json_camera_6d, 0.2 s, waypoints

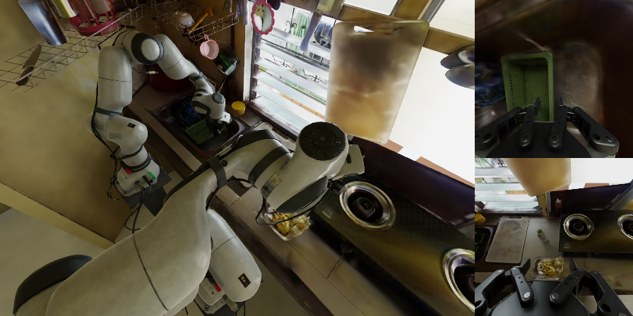R 251 63 635, 35 26 90, 70 57 -43, 89. L -165 -170 1362, -18 40 90, 62 76 -21, 45. Camera 1089, 0 -60 -80
{"right": {"position": [0.251, 0.063, 0.635], "rotation": [0.628, -0.778, -0.018, 0.697, 0.573, -0.430], "gripper": 0.089}, "left": {"position": [-0.165, -0.170, 1.362], "rotation": [0.765, -0.516, 0.385, 0.617, 0.759, -0.208], "gripper": 0.045}}

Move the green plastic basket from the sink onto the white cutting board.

{"right": {"position": [0.251, 0.063, 0.635], "rotation": [0.628, -0.778, -0.018, 0.697, 0.573, -0.430], "gripper": 0.089}, "left": {"position": [-0.167, -0.168, 1.368], "rotation": [0.758, -0.521, 0.394, 0.624, 0.756, -0.201], "gripper": 0.045}}
